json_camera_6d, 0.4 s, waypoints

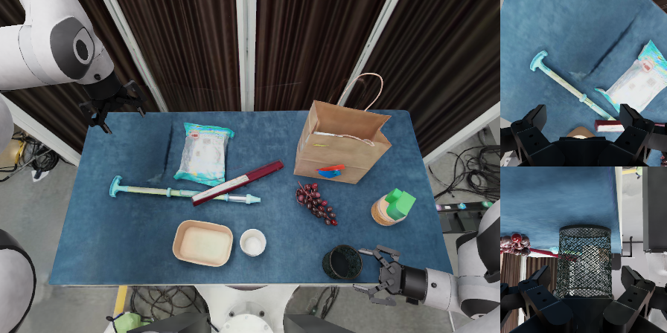R 294 279 761, -91 -13 40, -29 88 -37, 85. L -325 -116 727, 8 57 82, 81 -51 28, 85. Camera 872, -1 -41 -91
{"right": {"position": [0.294, 0.279, 0.761], "rotation": [0.304, 0.453, 0.838, -0.288, 0.882, -0.373], "gripper": 0.085}, "left": {"position": [-0.325, -0.116, 0.727], "rotation": [-0.582, -0.641, 0.500, 0.810, -0.513, 0.284], "gripper": 0.085}}

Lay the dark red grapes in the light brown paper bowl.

{"right": {"position": [0.302, 0.268, 0.753], "rotation": [0.289, 0.468, 0.835, -0.303, 0.872, -0.384], "gripper": 0.085}, "left": {"position": [-0.325, -0.115, 0.727], "rotation": [-0.581, -0.639, 0.504, 0.810, -0.512, 0.285], "gripper": 0.085}}
